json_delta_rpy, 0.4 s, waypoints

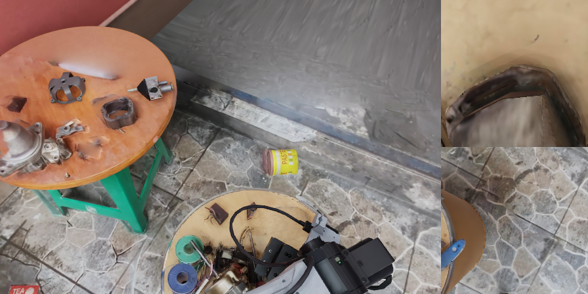R 274 -360 292, 45 0 -90, -1 -100 0, 98. L 268 -110 35, 39 9 -92, -44 -85 -27, 89. Camera 100 18 705, 55 -1 -83, -2 -100 0

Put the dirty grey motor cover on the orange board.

{"right": {"position": {"x": 0.0, "y": 0.1, "z": 0.0}}, "left": {"position": {"x": 0.6, "y": -1.8, "z": 7.9}, "rotation": {"roll": -0.6, "pitch": -0.2, "yaw": 0.0}, "grip": 0.50}}
